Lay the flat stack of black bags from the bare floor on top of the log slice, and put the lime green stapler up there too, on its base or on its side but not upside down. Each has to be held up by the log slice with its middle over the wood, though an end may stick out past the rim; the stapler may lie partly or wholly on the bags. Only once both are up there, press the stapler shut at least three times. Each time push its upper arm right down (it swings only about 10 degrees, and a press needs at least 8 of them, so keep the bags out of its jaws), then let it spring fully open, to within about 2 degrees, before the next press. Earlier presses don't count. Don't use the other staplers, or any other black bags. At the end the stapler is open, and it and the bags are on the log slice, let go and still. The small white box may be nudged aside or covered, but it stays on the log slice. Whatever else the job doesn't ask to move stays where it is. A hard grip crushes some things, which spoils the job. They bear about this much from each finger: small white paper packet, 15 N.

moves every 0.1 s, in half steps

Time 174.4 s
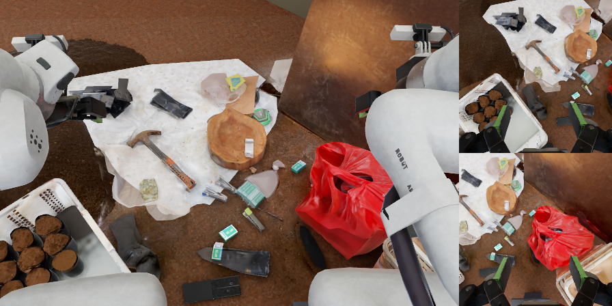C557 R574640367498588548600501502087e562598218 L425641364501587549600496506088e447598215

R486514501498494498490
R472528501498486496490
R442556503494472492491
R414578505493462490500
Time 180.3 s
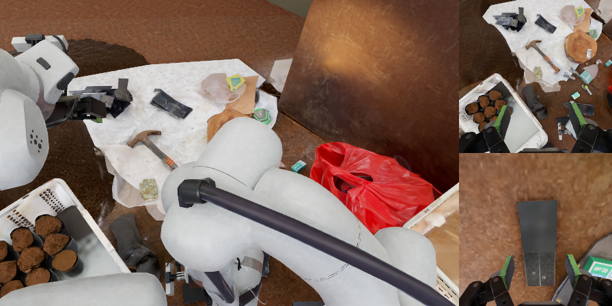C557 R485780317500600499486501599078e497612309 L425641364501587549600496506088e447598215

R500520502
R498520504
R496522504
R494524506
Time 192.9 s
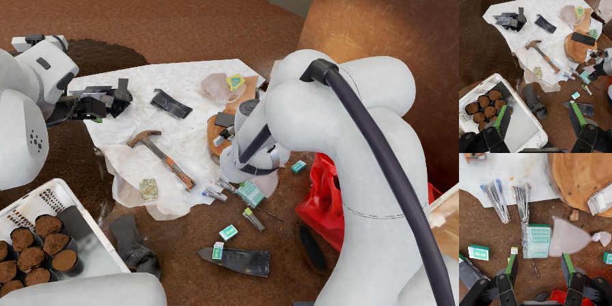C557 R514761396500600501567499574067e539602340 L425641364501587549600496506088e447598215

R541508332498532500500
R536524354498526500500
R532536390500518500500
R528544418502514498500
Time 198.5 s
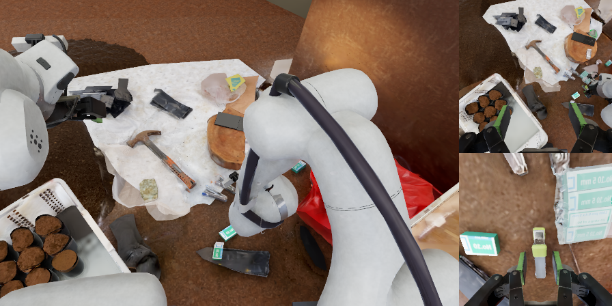C557 R518782372500600499575501566042e531614345 L425641364501587549600496506088e447598215

R500508502
hold
hold
R500494500
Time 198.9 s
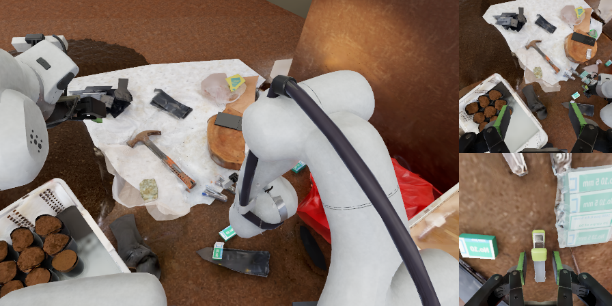C557 R518784372500600500575500567042e531616346 L425641364501587549600496506088e447598215

R500494500
R502494498
R502494498
R502494498
R502494498
R502494498
R502494498
R502494498
R500494498
R500494498
R500494498
R502494498
R502496496
R502498496
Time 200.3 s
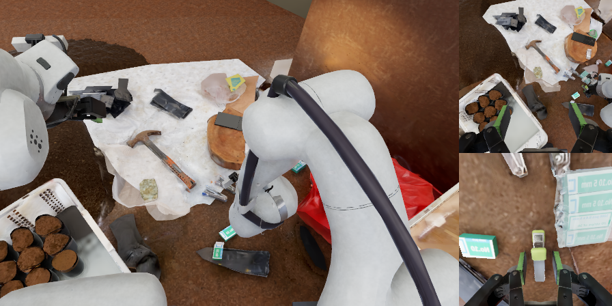C557 R518784372500600500574500567042e531615345 L425641364501587549600496506088e447598215

hold
hold
hold
hold
R500500500500502500460
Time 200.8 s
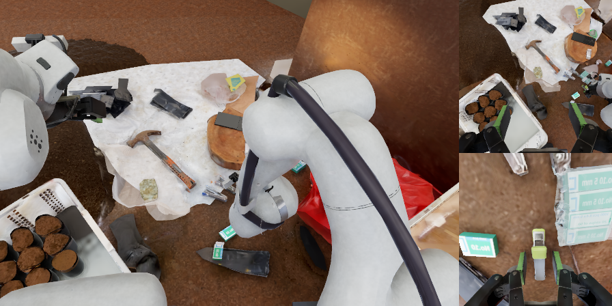C557 R518783372500600500574500567041e531615345 L425641364501587549600496506088e447598215

R500500500500502500460
R500500500500502500460
R500500500500502500476
R500500500500502500485
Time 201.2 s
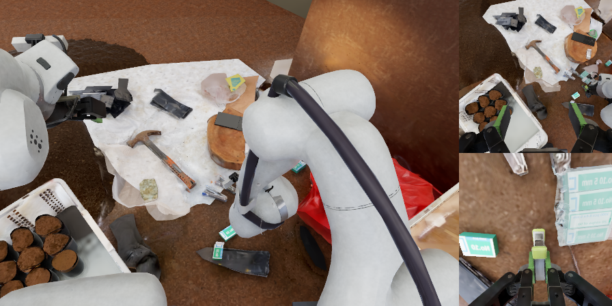C557 R518783372500600500574500567015e531614345 L425641364501587549600496506088e447598215

R500500500500502500485
R498478502500502500485
R498458502
R498416504
R498380502500502500490
R495358516502504500490
